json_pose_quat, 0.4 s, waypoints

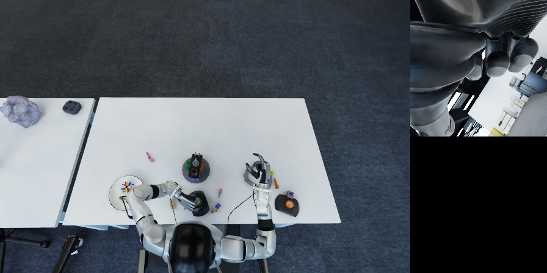R 352 -217 274, 50 84 19, 66 -52 54, 46, tips -38 66 132, -36 125 131, -32 75 77, -47 78 73, -57 81 60. L 197 2 66, 29 -64 -71, -84 -53 13, 36, tips 12 72 133, 10 122 131, 14 81 76, 29 84 75, 42 84 66. Camera -6 -28 1121, 48 2 -88, 8 -100 2
{"right": {"position": [0.352, -0.217, 0.274], "rotation": [0.173, -0.437, -0.460, -0.753], "gripper": 0.046, "thumb": [-0.038, 0.066, 0.132], "index": [-0.036, 0.125, 0.131], "middle": [-0.032, 0.075, 0.077], "ring": [-0.047, 0.078, 0.073], "little": [-0.057, 0.081, 0.060]}, "left": {"position": [0.197, 0.002, 0.066], "rotation": [0.233, 0.822, -0.426, 0.299], "gripper": 0.036, "thumb": [0.012, 0.072, 0.133], "index": [0.010, 0.122, 0.131], "middle": [0.014, 0.081, 0.076], "ring": [0.029, 0.084, 0.075], "little": [0.042, 0.084, 0.066]}}

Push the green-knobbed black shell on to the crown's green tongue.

{"right": {"gripper": 0.050, "thumb": [-0.038, 0.067, 0.132], "index": [-0.036, 0.124, 0.131]}, "left": {"position": [0.218, 0.009, 0.121], "rotation": [0.231, 0.884, -0.221, 0.341], "gripper": 0.000}}
